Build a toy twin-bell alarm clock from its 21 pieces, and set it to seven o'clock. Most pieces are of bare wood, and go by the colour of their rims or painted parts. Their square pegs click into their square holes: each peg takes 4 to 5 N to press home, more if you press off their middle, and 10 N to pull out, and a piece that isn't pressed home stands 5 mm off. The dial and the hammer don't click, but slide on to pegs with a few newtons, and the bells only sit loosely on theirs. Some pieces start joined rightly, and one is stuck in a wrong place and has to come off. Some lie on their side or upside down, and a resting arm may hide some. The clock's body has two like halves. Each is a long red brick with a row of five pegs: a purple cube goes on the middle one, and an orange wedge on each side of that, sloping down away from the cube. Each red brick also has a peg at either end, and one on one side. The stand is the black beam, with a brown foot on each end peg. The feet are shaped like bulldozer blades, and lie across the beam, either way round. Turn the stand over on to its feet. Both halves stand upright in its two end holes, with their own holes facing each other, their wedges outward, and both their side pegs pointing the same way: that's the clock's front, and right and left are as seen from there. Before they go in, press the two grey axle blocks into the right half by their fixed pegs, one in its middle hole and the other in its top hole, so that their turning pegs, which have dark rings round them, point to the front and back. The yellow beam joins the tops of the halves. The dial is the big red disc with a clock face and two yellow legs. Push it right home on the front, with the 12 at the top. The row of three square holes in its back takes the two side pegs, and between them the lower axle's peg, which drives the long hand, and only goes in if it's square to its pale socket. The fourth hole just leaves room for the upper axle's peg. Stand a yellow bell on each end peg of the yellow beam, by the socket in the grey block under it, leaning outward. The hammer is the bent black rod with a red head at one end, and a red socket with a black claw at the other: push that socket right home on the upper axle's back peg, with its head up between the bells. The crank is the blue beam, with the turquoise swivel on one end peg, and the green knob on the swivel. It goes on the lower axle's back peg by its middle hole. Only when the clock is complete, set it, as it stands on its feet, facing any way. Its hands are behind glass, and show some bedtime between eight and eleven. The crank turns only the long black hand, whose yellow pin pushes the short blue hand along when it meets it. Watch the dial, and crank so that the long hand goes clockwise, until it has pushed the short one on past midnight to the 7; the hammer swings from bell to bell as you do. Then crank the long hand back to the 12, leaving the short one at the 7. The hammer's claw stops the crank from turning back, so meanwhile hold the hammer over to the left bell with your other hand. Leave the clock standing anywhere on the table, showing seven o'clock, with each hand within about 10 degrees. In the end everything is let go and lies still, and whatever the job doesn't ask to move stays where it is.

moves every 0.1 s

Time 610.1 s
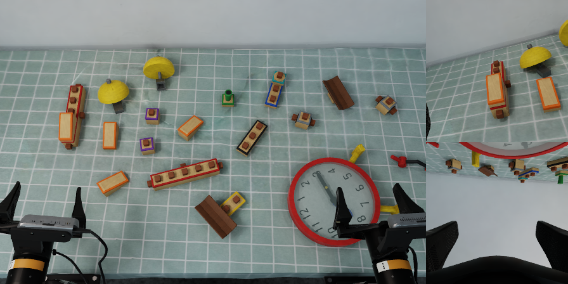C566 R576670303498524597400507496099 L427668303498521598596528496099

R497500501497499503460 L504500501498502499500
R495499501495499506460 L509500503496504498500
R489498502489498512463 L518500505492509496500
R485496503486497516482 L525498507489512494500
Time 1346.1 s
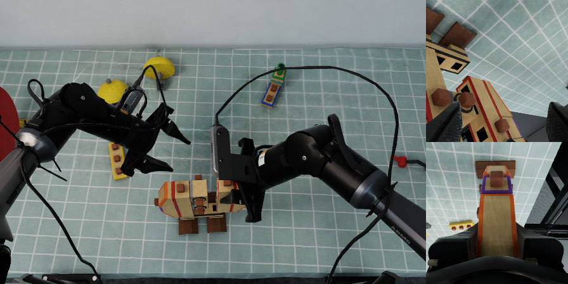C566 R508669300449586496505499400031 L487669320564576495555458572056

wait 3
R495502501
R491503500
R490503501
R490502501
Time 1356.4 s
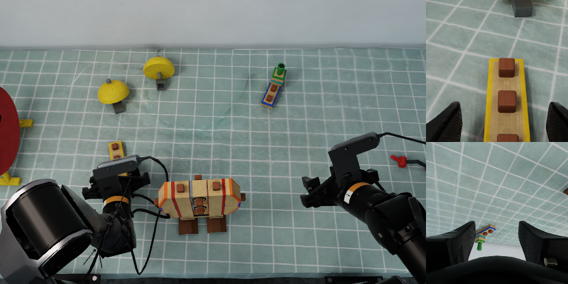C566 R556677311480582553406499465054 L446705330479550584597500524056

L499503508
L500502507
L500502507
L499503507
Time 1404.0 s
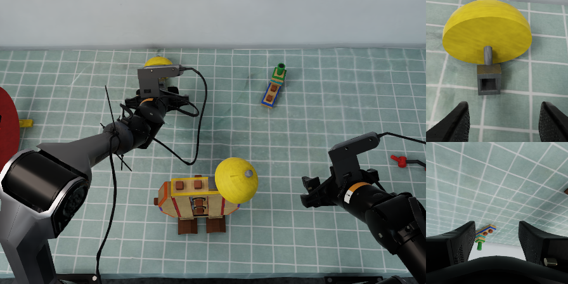C566 R556677311480582553406499465054 L472700375502566575600495502045

L489513514501492502500
L498504516503496500500
L503496517504498498500
L506490515504499497500
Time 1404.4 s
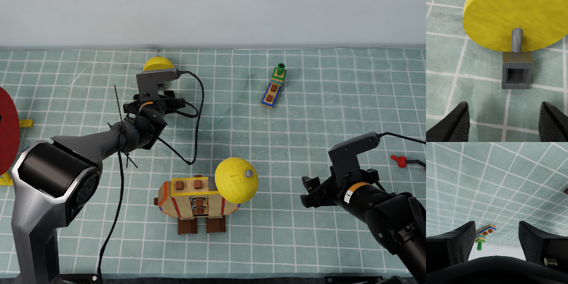C566 R556677311480582553406499465054 L468706377495567574600498508045

L507487512504500497500
L508486510504501497500
L508486509504501497500
L508486509504501497500
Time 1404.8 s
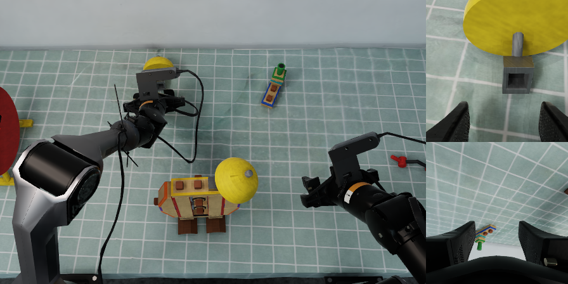C566 R556677311480582553406499465054 L468706377495567574600498508045

L508486508504501497500
L508487508503500497500
L508487508503500497500
L508487508503501497500
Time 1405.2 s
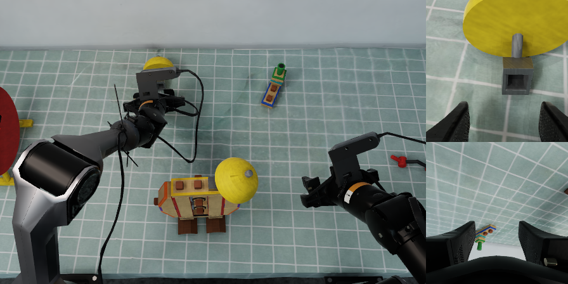C566 R556677311480582553406499465054 L468706377495567574600498508045

L508487508503501497500
L508487508503501497500
L509487508503501497500
L509487508503501497500
L509487508503501497500
L509487508503501497500
L509487508503501497500
L509487508503501497500
L509487508503500497500
L509487508503500497500
L509487508503500497500
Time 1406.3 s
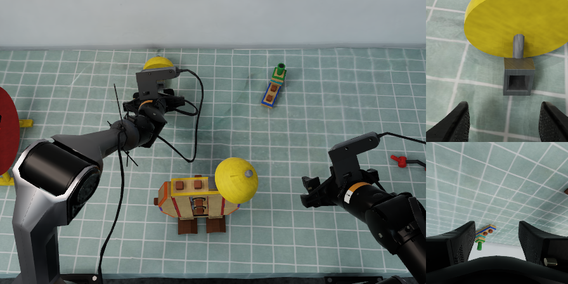C566 R556677311480582553406499465054 L468706378495567574600498508045

L509487507504501497500
L509487507504501497500
L509487507503501497500
L508487507503501497500
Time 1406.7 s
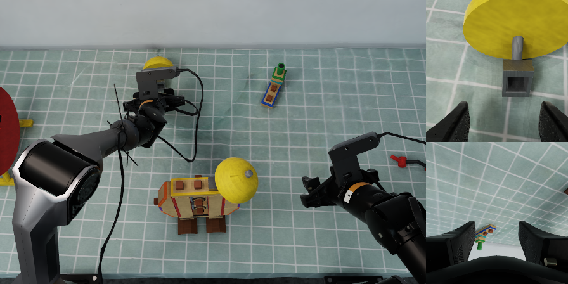C566 R556677311480582553406499465054 L468706378495566575600498508045

L508488507503501497500
L508488507503501497500
L508488506503501497500
L508488506503501497500
L508488506503501497500
L508488506503501497500
L508488506503501498500
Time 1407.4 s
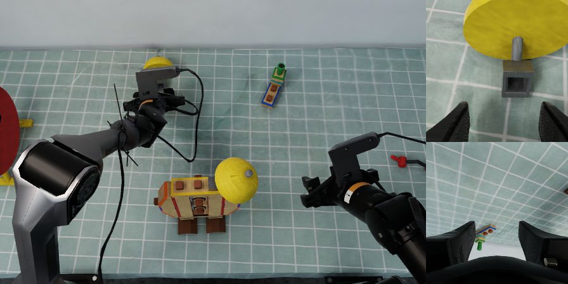C566 R556677311480582553406499465054 L468706378495566575600498508045

L508488506503501498500
L508488506503501498500
L508488506503501498500
L508488506503501498500
L508489507503501498500
L509493508502500498500
L508496508
L506498506
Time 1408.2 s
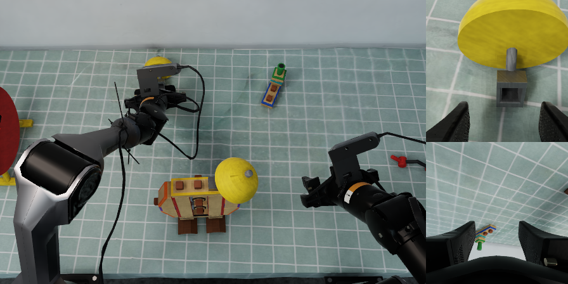C566 R556677311480582553406499465054 L469705380496565576600497508045

L504498503
L504497502
L504496502
L504496502
L504496502
L504496502
L504496502
L504496502
L504496502
L504496502
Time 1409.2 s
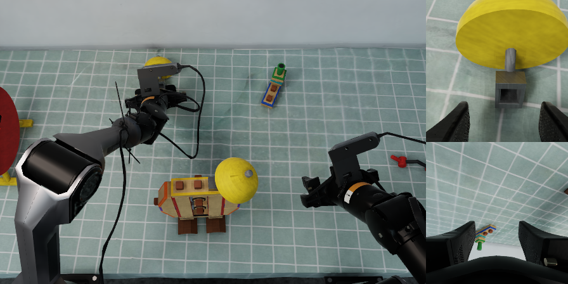C566 R556677311480582553406499465054 L469705380496565576600496509045

L503497502
L502498501
L502499501
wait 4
L500502502
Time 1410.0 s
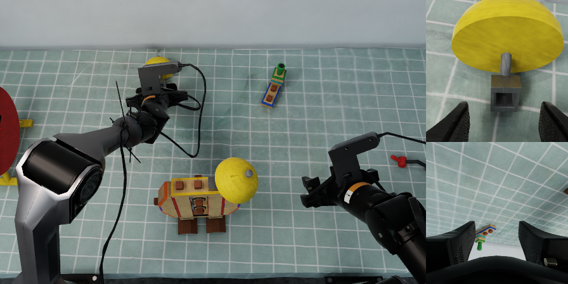C566 R556677311480582553406499465054 L470704380496565576600496509045

L500504504
L499505506
L499505507
L499504505
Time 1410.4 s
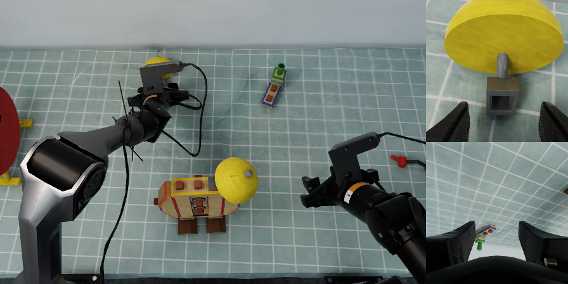C566 R556677311480582553406499465054 L471706382496565576600496509045

L498504506
L497505507
L498505508
L498504506
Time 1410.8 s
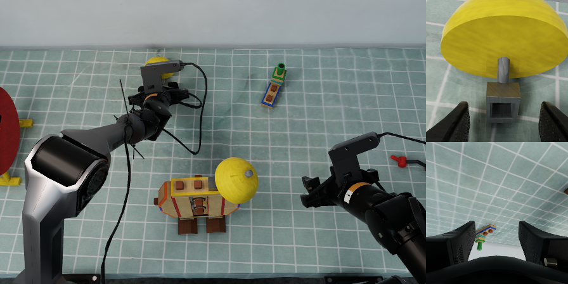C566 R556677311480582553406499465054 L470707384496565576600496509045

L499504506
L498505507
L498504507
L498504505
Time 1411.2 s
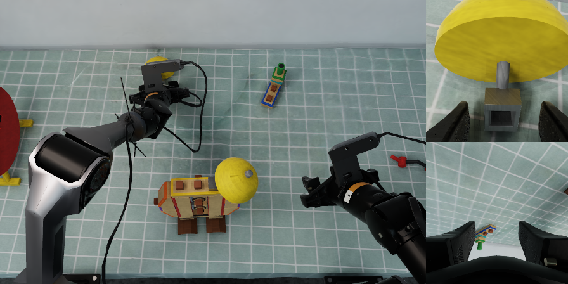C566 R556677311480582553406499465054 L470709385496565576600496509045

L498503504
L498502503
L498501503
L499500502
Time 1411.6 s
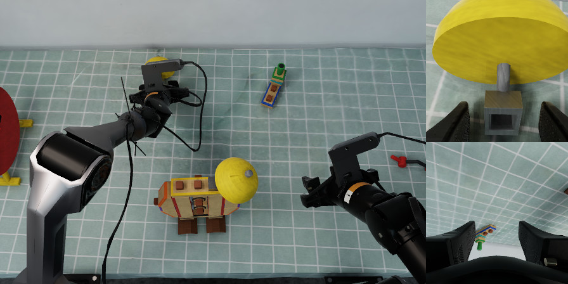C566 R556677311480582553406499465054 L470709386496565576600496509045

hold
hold
hold
hold
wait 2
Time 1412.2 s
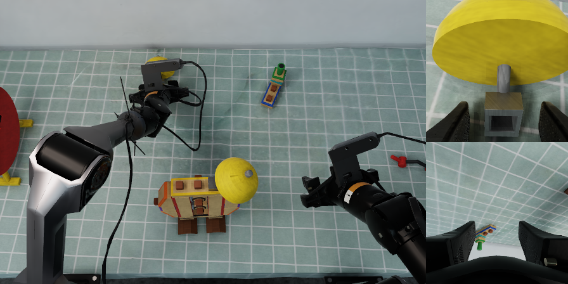C566 R556677311480582553406499465054 L470709386496565576600496508045

hold
hold
hold
L500500500500500500460
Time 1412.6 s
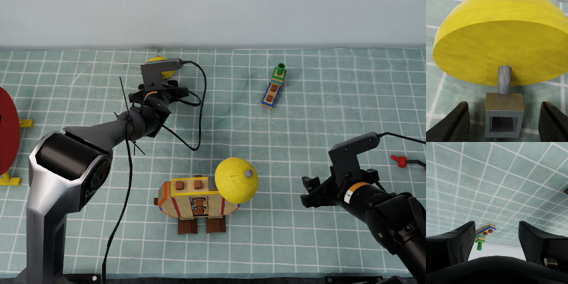C566 R556677311480582553406499465054 L470709386497565576600496508038

L499500500500500501460
L499500500500500501469
L500500500500500501478
L500500500500500500478
L499500500500500500478
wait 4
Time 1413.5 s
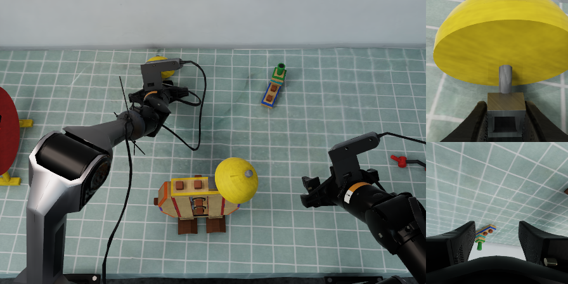C566 R556677311480582553406499465054 L470709386497565576600496508022

R500497507502502501481
R501494513504504502481
R500486527508508505490
R499480538512510507500
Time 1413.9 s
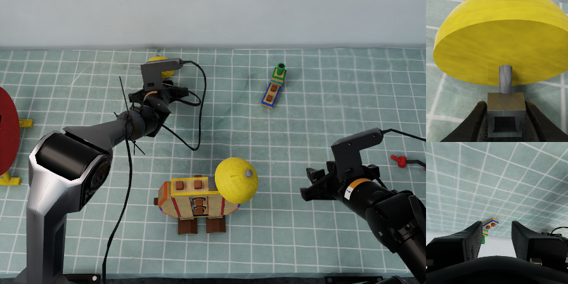C566 R555674315480578559405498470036 L470709386497565576600496508022

R496471550516512511500
R494465558519513514500
R489460562521512517500
R485457562522510520500
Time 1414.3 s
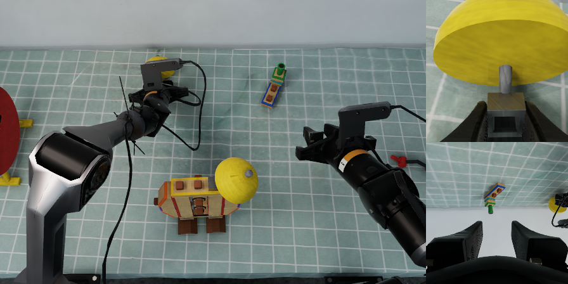C566 R553664334479562576402488482036 L470709386497565576600496508022

R477457558520505523500
R472454554520501526500
R468458546518496527500
R475471531511495521500
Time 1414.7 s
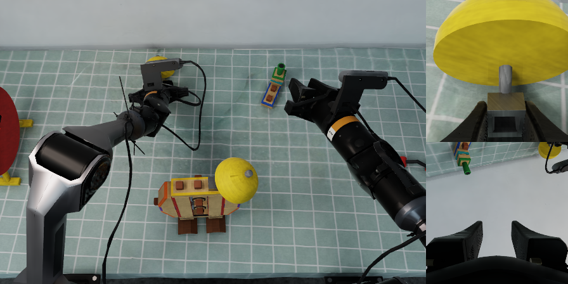C566 R545651351467537587408465480036 L470709386497565576600496508022

R469472527509492523500
R460474523507487525500
R454473521506483529500
R452478512502479530500
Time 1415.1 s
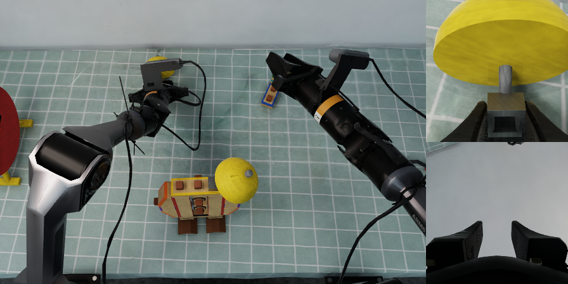C566 R532642359447518583426443465036 L470709386497565576600496508022

R452483505499476528500
R454490497494474526500
R456494491491472524500
R463499487490474520500
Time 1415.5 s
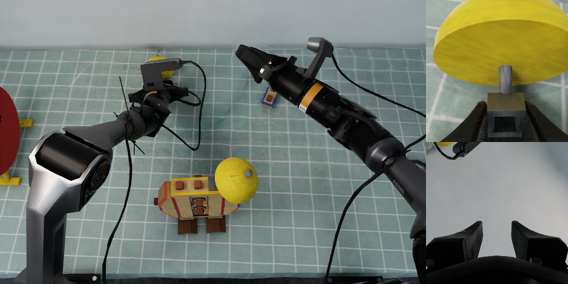C566 R516639359423503564458422453036 L470709386497565576600496508022

R468502485489477517500
R475504486491482512500
R478505487492485509500
R482504490495490506500
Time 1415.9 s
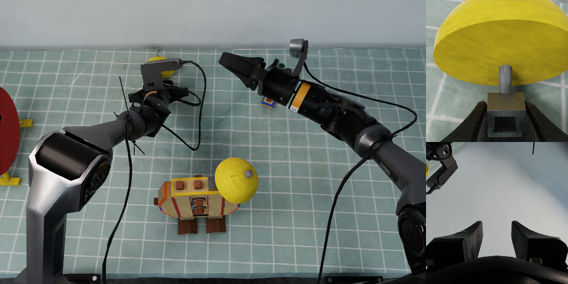C566 R508641355412497548478413456036 L470709386497565576600496508022

R485504493497494504500
R491502496499497502500 L500496500
R496501499 L500491500
L496482501503499501490
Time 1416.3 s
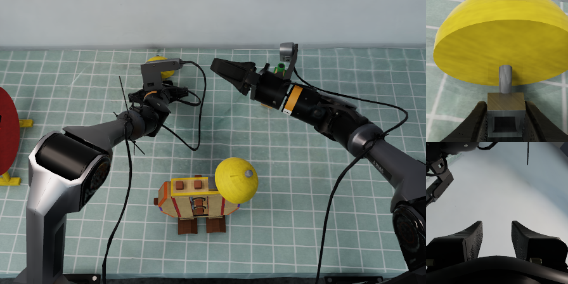C566 R505642353410497544481412457036 L470709386496565576600497508022

L493472503505498501490
L487460506510497501490
L482452508513497501490
L480448508517497501490
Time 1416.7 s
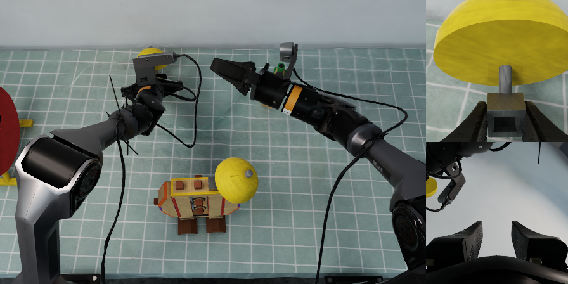C566 R505642353410497544482411457036 L466699387494559581599497510022

L481446508518498500490
L486447507519500499490
L490448506519501498490
L495449503519503497490
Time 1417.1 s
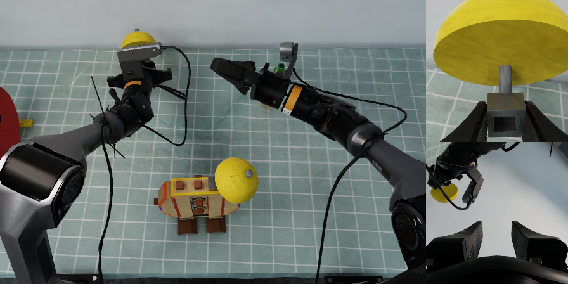C566 R505642353410496544483411457036 L461685389495544590599493508022

L498449502519504497490
L502450499519506495490
L505451498519507494490
L509453495518509493490
